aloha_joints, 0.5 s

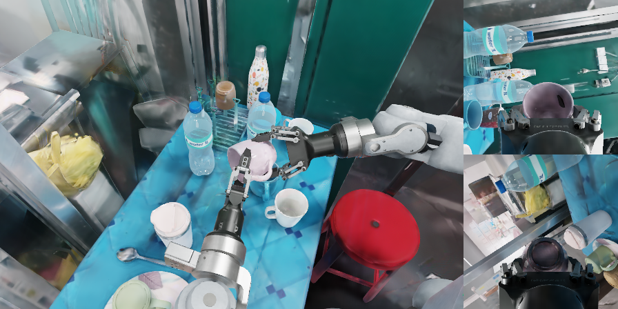R joints -76 47 13 122 157 -4 25, 451 -65 287, 65 71 -27, -54 19 -82, 70. L joints 50 -41 26 -106 -124 5 15, 454 -51 291, 53 -85 1, -11 -6 99, 80. Camera 209 239 780, 44 -45 -78, -71 -70 0
[0.871, -0.712, 0.462, -1.846, -2.158, 0.084, 0.270, 0.78, -1.328, 0.817, 0.231, 2.122, 2.741, -0.076, 0.442, 0.68]

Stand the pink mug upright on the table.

[0.869, -0.714, 0.461, -1.847, -2.159, 0.085, 0.266, 0.38, -1.331, 0.826, 0.239, 2.124, 2.738, -0.074, 0.459, 1.00]
